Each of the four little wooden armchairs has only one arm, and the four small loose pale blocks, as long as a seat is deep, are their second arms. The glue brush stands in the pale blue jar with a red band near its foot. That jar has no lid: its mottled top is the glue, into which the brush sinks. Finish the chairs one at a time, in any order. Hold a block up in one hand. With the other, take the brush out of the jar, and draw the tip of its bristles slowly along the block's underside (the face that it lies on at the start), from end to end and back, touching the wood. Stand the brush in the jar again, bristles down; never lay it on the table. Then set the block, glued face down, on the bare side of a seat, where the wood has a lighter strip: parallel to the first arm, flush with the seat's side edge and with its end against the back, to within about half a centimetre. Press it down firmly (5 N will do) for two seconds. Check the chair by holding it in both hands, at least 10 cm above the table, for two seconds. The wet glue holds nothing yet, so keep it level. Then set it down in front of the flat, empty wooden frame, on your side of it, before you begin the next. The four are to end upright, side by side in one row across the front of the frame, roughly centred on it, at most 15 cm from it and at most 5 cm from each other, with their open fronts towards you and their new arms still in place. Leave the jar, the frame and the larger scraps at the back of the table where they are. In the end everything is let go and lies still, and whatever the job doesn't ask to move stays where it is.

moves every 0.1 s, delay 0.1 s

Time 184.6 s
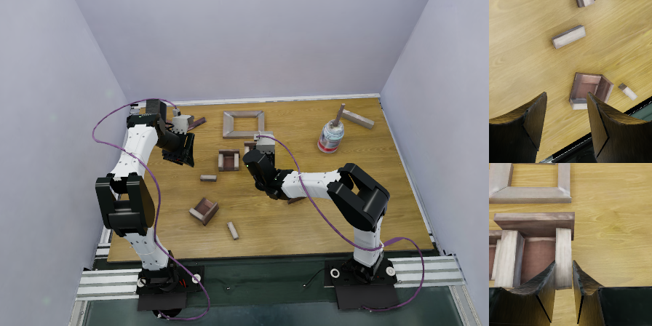C558 R511717393500534594600497500016 L447707378540588526587472460044

R503520506 L507518506512532502500
R502526505 L508520506511532502500
R502531503 L508519506511532502500
R503532502 L509519506511532502500
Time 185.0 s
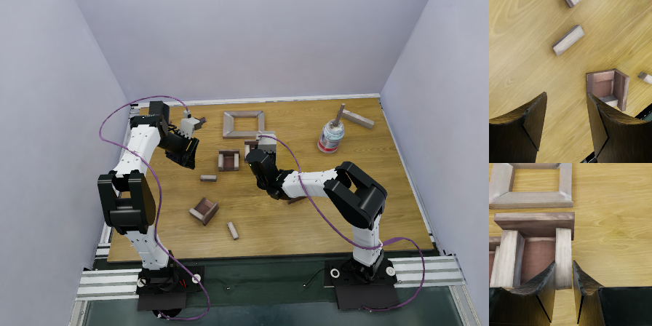C558 R511719395499532595600500501016 L449710378545586522573478436044

R503529503 L509519505511532502500
R503528504 L509518504511532502500
R503527504 L510519504511533502500
R504528503 L510520503510533502500
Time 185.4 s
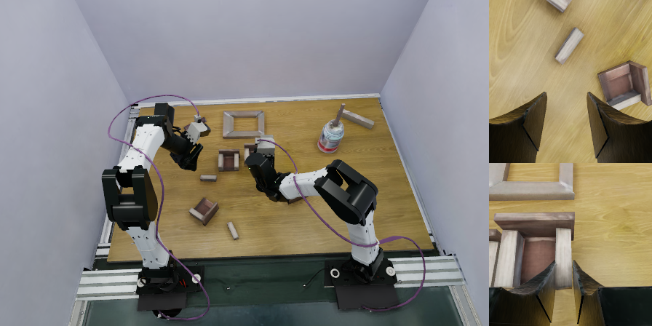C558 R510726396499533595600499502016 L451714379549585517553486417044

R504528503 L510521502510532502500
R503527503 L511522501509532502500
R504522501 L509516499507524501500
R504516500 L509517499504518500500
